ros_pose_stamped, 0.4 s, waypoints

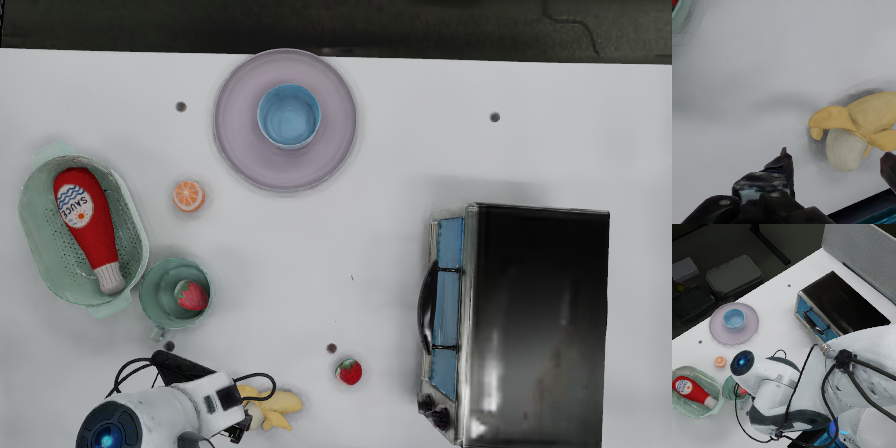R 249 181 133, -17 -15 -97, -33 -92 20, 56. Camera 497 33 1061, 5 -3 -100, 1 -100 3
pose: {position: {x: 0.2485, y: 0.1808, z: 0.1332}, orientation: {x: 0.978, y: -0.174, z: -0.072, w: 0.088}}
gripper: {position: 0.0565}

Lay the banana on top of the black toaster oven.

pose: {position: {x: 0.2103, y: 0.1604, z: 0.1171}, orientation: {x: 0.951, y: -0.289, z: -0.065, w: 0.092}}
gripper: {position: 0.0558}
